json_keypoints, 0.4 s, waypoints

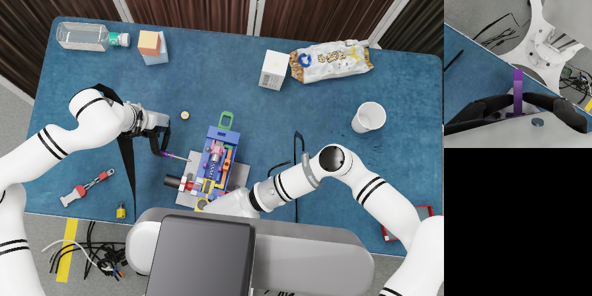R 220 -44 159, -21 -19 -96, -54 84 -5, 9, tips -10 83 126, -8 117 132, -15 88 81, -33 87 76, -52 92 73. L 371 148 149, -71 -26 -66, 69 -8 -72, 13, tips -7 79 135, -5 117 142, 6 89 89, 23 90 84, 42 97 82. Camera 197 -20 1105, 21 3 -98, 13 -99 0
{"right": {"points": [244.6, -20.6, 273.7, 227.5, -55.8, 159.3, 211.9, -31.9, 157.9], "thumb": [-10.0, 83.1, 126.1], "index": [-7.8, 116.8, 131.6], "middle": [-15.0, 88.0, 80.8], "ring": [-32.8, 87.3, 75.8], "little": [-51.9, 92.3, 72.8]}, "left": {"points": [456.0, 179.2, 227.4, 382.5, 146.8, 136.7, 359.6, 149.3, 160.4], "thumb": [-7.3, 79.4, 135.3], "index": [-5.4, 117.2, 141.5], "middle": [5.6, 88.9, 88.8], "ring": [23.4, 89.9, 84.1], "little": [41.9, 96.8, 81.7]}}

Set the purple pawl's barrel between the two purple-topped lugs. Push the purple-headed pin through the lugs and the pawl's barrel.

{"right": {"points": [316.1, 17.4, 292.3, 286.8, 1.1, 176.7, 284.4, 20.9, 176.2], "index": [-7.8, 116.6, 131.4], "ring": [-32.8, 87.3, 75.9]}, "left": {"points": [456.1, 179.2, 227.4, 378.1, 147.3, 141.5, 364.2, 148.8, 155.8], "thumb": [-7.3, 79.3, 135.4], "index": [-5.4, 117.0, 141.4]}}
